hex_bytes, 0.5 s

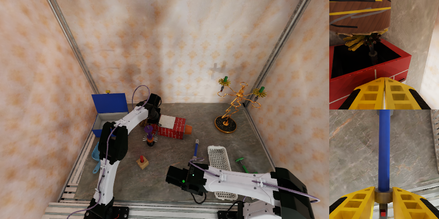R 113 727 207, 10 96 27, 95 -1 -30, 22. L -59 723 606, 17 87 46, 18 -49 85, 0. Camera 823, -1 72 69, 100 1 0

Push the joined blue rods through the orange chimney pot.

56B67184074E80E92CEA0800800800801800800FFF
